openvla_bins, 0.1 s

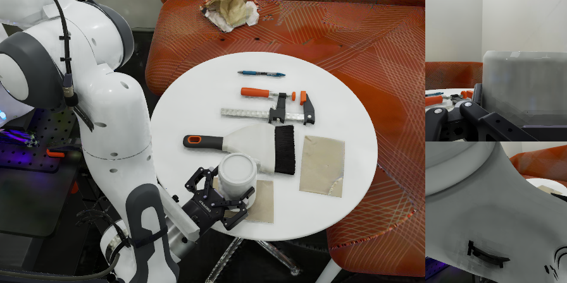R 60 75 950, 72 -68 17, 67 60 -44, 87. Camera 931, 0 -57 -82

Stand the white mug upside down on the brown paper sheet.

128 129 130 128 128 128 133
